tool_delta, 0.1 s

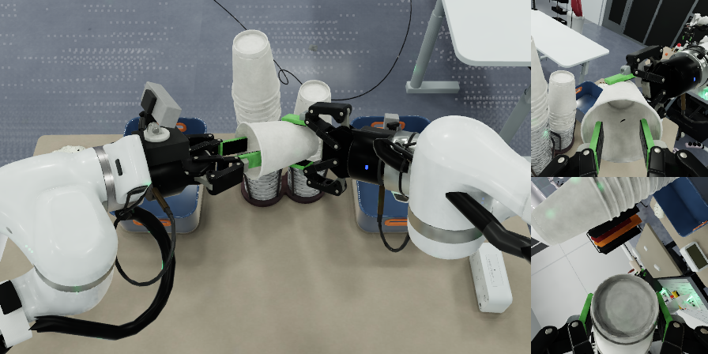R 26 647 495, -86 26 44, -1 85 -52, 68. L -37 623 455, 86 27 43, 50 -33 -80, 45. Camera 1058, -1 83 55, 100 2 0

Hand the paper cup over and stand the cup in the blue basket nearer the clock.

R500500500500500500499 L501499504500500500512
